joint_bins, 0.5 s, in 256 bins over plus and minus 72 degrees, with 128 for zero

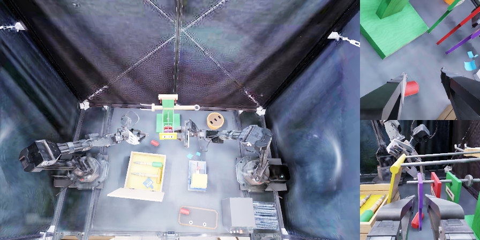R joints -35 20 35 -39 -58 25, 190 20 151, 3 100 -7, 100 -3 -6, 14. L joints 38 -18 63 30 -18 -64, 191 163 135, 40 -77 -50, -53 -64 56, 33. Camera -228 18 1229, 42 -4 -91, 1 -100 5

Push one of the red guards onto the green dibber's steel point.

132 101 150 132 153 122 90 119 140 104 87 180 102 163
